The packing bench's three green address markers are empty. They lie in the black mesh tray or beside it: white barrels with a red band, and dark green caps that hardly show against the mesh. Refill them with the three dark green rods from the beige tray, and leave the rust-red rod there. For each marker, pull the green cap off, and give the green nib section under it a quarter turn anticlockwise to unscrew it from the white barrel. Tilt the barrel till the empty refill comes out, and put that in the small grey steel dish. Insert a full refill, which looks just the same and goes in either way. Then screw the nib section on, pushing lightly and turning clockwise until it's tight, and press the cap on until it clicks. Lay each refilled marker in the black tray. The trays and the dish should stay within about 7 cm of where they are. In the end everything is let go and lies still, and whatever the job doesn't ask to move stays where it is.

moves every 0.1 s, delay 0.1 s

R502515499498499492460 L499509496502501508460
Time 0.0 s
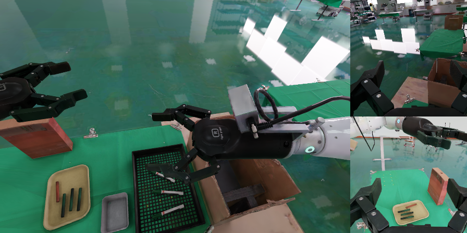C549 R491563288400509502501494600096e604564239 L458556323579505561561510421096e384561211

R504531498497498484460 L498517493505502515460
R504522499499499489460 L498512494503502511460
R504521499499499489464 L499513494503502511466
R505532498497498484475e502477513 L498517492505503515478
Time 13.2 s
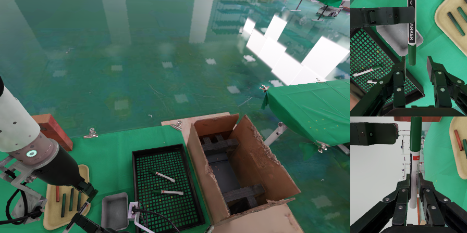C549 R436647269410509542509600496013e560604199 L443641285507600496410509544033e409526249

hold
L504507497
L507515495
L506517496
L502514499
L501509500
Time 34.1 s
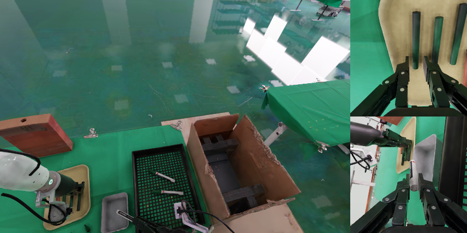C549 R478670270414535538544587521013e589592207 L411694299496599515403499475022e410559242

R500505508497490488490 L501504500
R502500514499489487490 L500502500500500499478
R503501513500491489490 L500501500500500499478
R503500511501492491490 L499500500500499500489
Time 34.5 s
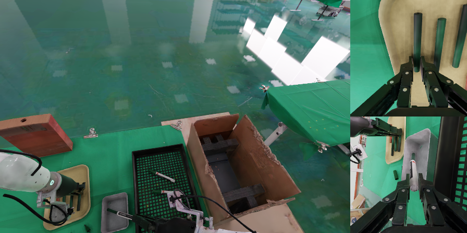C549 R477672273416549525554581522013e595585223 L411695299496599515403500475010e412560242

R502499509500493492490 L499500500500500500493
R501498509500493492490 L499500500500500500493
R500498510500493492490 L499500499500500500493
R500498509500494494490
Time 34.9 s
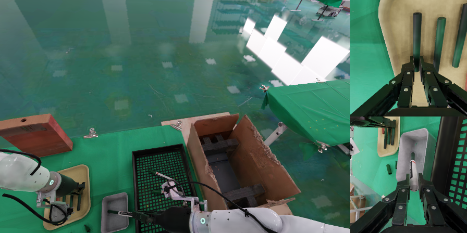C549 R477672275420559515560575526013e595576239 L411695299497599515403500475008e412560242

R500498506501497497490
hold
hold
hold
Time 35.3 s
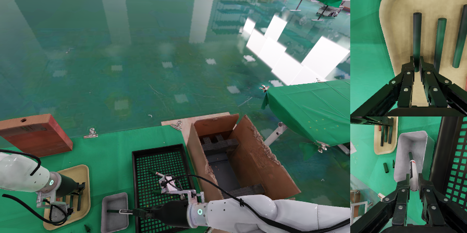C549 R477672277422562513562573528013e593571246 L411695299497599515403501475008e411560242

hold
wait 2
R505496500500500501490 L501485500500499500493
R509491499500500502490 L501470500500498501493
R511489499500500503490 L498462502
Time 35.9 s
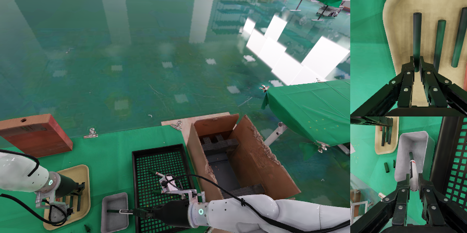C549 R478670277422561513562573529013e594571245 L412691299496599515404501473008e409558242

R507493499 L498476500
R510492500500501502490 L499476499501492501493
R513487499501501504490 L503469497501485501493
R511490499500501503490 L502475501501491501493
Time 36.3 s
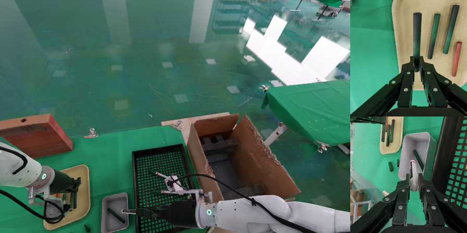C549 R481666276419557513558575530013e598571241 L413679299494599515407500464005e403549242

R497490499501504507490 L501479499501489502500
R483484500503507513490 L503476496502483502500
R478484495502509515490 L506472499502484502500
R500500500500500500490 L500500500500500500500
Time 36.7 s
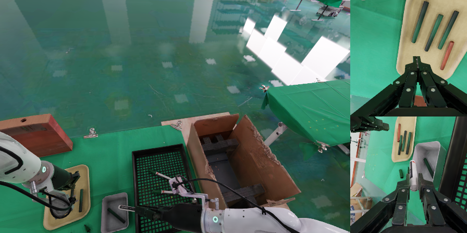C549 R479660277414546521550581531013e600576232 L414669298489598516417500445000e402542243

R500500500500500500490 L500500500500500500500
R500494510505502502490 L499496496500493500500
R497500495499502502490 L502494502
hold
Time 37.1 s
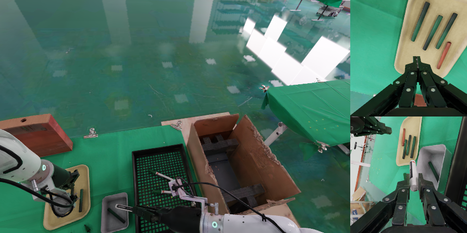C549 R478660277413544522549582531013e599578228 L414668298488598516419500442000e402541244

R500498502
hold
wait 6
L500500501503477496500
L500500501506454493500
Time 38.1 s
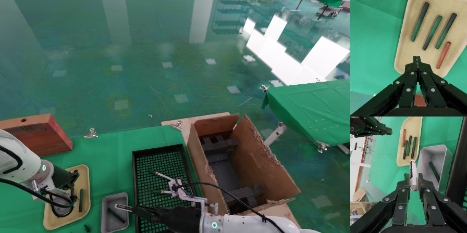C549 R477659277413544523549582531013e599579227 L414668298488598516423501436000e402541244

L500501499506448492500
L500501499506448492500
L500501500507448492500
L500501499507449492500
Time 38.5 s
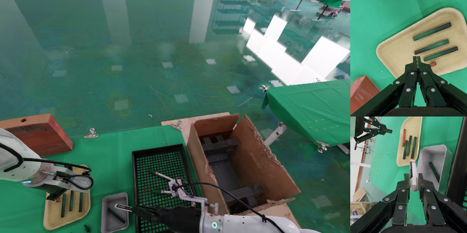C549 R477659277413544523549582531013e599579227 L414668298488598516493515401000e402543243

L501501498506449491500
L500501499506449491500
L499501499507448492500e499513495
L499501499507448492500e500515495
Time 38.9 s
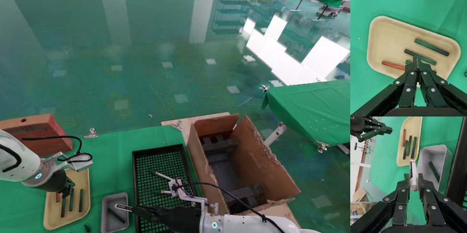C549 R477659277413544523549582531013e599579227 L415667298488598516568520430000e402545242

L501501499506449492500
L500501499506448492500
L503514490501466493521
L505526481495484493521
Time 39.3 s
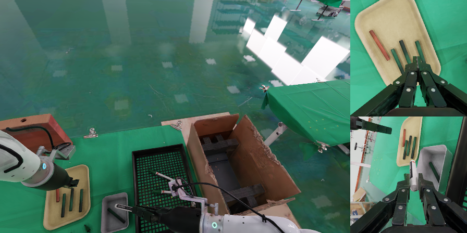C549 R477659277413544523549582531013e599579227 L414668297488598516599513498002e402550240

L505519486496492495516
L507515490497493496500
L508518488497492496500
L506520485496492496500
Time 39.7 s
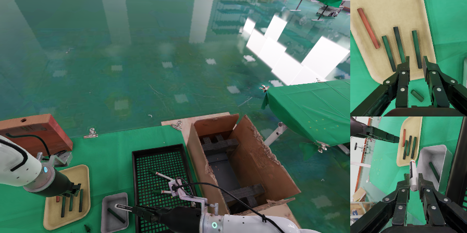C549 R477659277413544523549582531013e599579227 L415676291492599508599507512020e403554240

L505511493498496497500
L504508495498496497500
L505510494498496497500
L504511493498496498500
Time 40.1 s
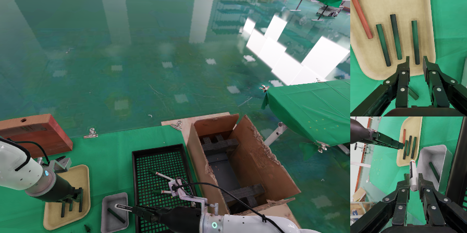C549 R477659277413544523549582531013e599579227 L416681288495600504598504519020e405557239

L505508495499497498500
L504507496499497498500
L503507496499497498500
L503507496499497498500
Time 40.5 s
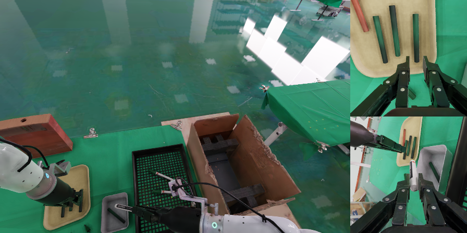C549 R477659277413544523549582531013e599579227 L417684285497600502597502524020e406559239

L504507496499497498500
L504505497
L504502499
L503501501
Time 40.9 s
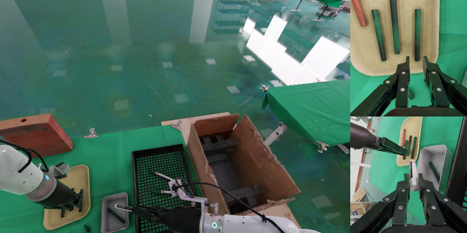C549 R477659277413544523549582531013e599579227 L417686284499600500596501527020e406560239

L503501501
L502500501
L502500500
hold
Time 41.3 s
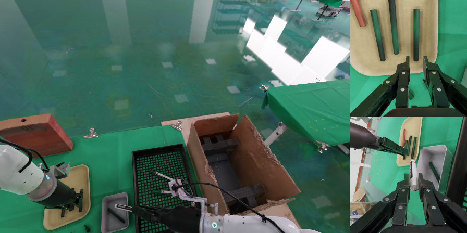C549 R477659277413544523549582531013e599579227 L418686284499600501596501527020e406560239

hold
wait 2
L499512501
L499523503
L501521501
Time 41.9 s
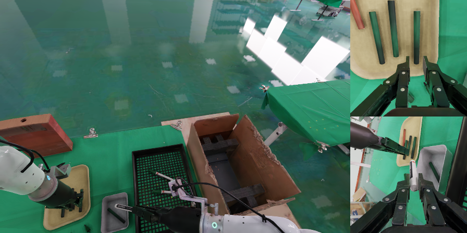C549 R477659277413544523549582531013e599579227 L417689285499600501596501527020e408561239

L502515501
L501509501
L501505500
L502502501500500500480
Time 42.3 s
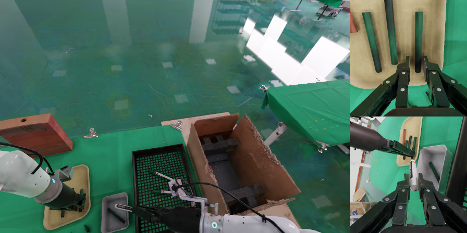C549 R477659277413544523549582531013e599579227 L417695285499600501596501527020e412564240

L501501500499500500480
L501500500499500500490
L501500500500500500493
L501500500500501500493
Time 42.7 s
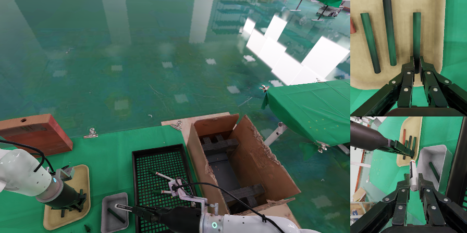C549 R477659277413544523549582531013e599579227 L418695285499600500596501528008e414564241

L499500499500501500493
L498486500
L499473500
L498466502
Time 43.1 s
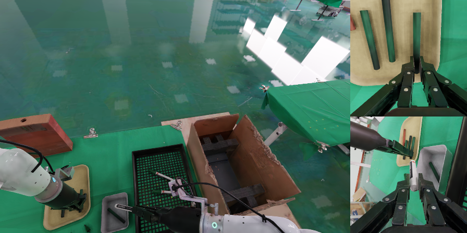C549 R477659277413544523549582531013e599579227 L418692285500600500596500527008e411563240

L497466499
L497480499500524500493
L498494500500548500493
L501500499500553500493
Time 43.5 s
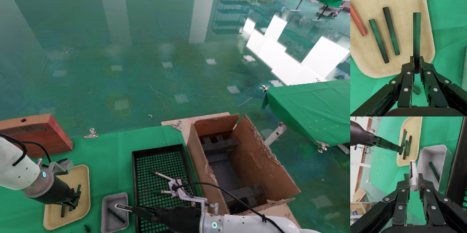C549 R477659277413544523549582531013e599579227 L417682285500600500600500501008e405557240

L501499501500552500493
L501499501500553500493
L501499502500553500493
L501499501500553499493
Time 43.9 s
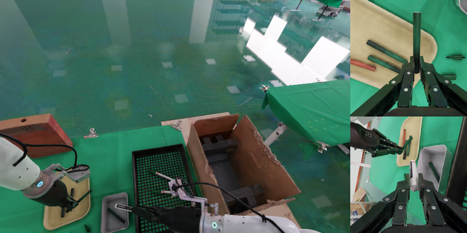C549 R477659277413544523549582531013e599579227 L417682284499600500568500427008e405556240

L501499501500553499493
L504488504500537501493
L508476508501521503493
L512470511501520504493
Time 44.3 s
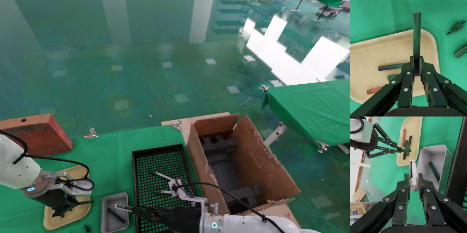C549 R477659277413544523549582531013e599579227 L418679285499600500511500401008e406553242

L510471508500520504493
L510471508500520504493
L509471508501520504493
L510470509501520504493
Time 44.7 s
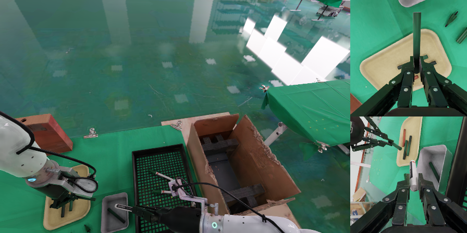C549 R477659277413544523549582531013e599579227 L423667289494600502482501402008e407546245

L509470508500519504493
R494494499501502505490 L511468504500513502493
R489488497501504509490 L512466499500508501493
R486487493500505510490 L510467498500506501493
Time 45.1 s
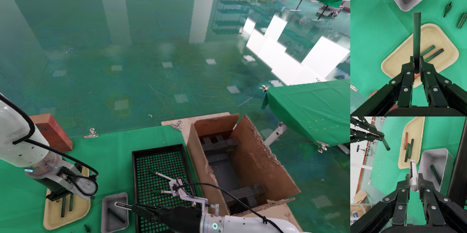C549 R477657277412540525546583531013e598581225 L427654291490599505460500408008e409538248

R490491495500504507490 L506478499500503501493e502475504
R489489495500505509490 L504491500e502481503
R486485496502506511490 L502498500
R485486494501505511490
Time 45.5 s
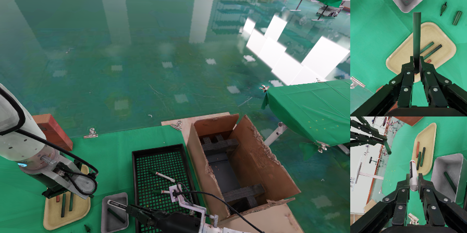C549 R472653276410528532538587531013e595587216 L429647291489599505457500410008e409531249

R490491496500503507490
R493492498500503505490
R493492498500503505490 Le500491500
R492493497500503505490 Le500490501
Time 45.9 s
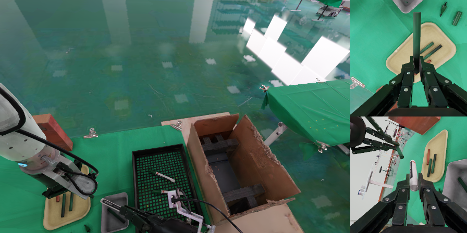C549 R469649275409519537531590530013e590592209 L429647291489599505457500410008e410530249

R493493498501503505490
R494493498501502505490
R494493498500502505490
R493493499500502505490
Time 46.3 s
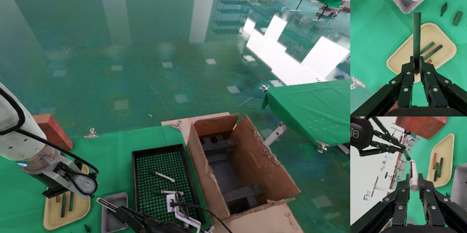C549 R467646274410513541527591531013e586595206 L429647291489599505457500410008e410528250

R495496498500502503490
R497497499
hold
hold
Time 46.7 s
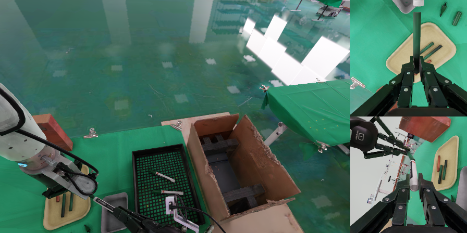C549 R465645274410510542524592530013e583596204 L429647291489599505457500410008e410528250

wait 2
L504500498
L508500496
L507500496
L504500498
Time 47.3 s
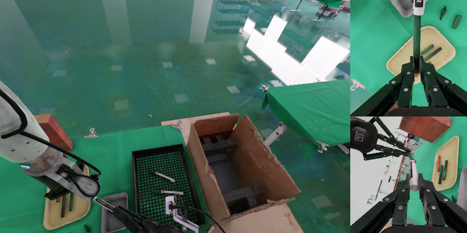C549 R465645274410510543524592530013e583596204 L431647290490599505457500410008e410528250

L502499499
L502498498
L502498498
L503498499e501492500
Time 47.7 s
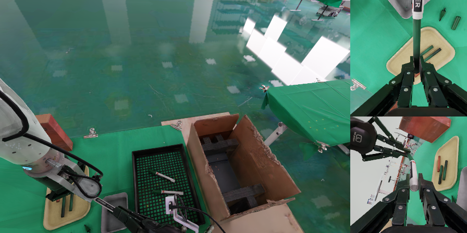C549 R465645274410510543524592530013e583596204 L432646289489599505457500410008e411527250

L503500499499501497493e497494498
L504502499497501494493
L501505499496499491493
L502507498496498490493
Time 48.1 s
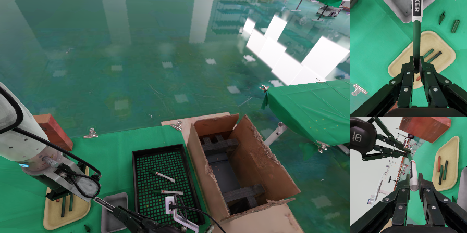C549 R465645274410509543524592530013e583596204 L433646289495600502455500411008e410527250

L502507498496498492493
L504505497497499494493
L506504496498499495493
L506503496498499495493
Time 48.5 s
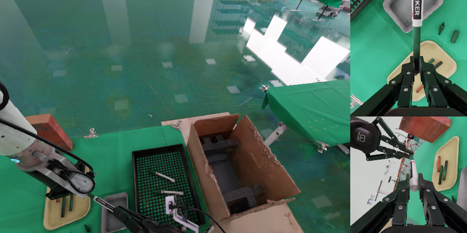C549 R465645274410510543524592530013e583596204 L435649288505600498455500410008e408530249

L502502498498499498493
hold
hold
hold
